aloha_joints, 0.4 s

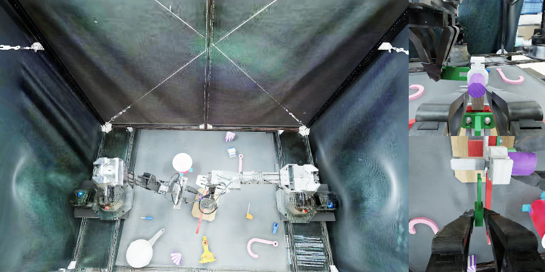R joints -4 16 -4 -2 77 -79, 42 -37 146, 4 0 -100, 25 97 1, 9. L joints 9 15 55 23 -72 -6, -8 21 135, -22 -98 -1, -98 22 0, 20. Camera -219 16 1240, 44 -1 -90, 1 -100 1
[0.165, 0.257, 0.967, 0.399, -1.262, -0.106, 0.32, -0.076, 0.272, -0.067, -0.038, 1.345, -1.371, 0.15]

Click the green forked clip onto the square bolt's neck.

[0.156, 0.257, 0.971, 0.385, -1.256, -0.101, 0.15, -0.058, 0.283, -0.067, -0.074, 1.343, -1.345, 0.00]
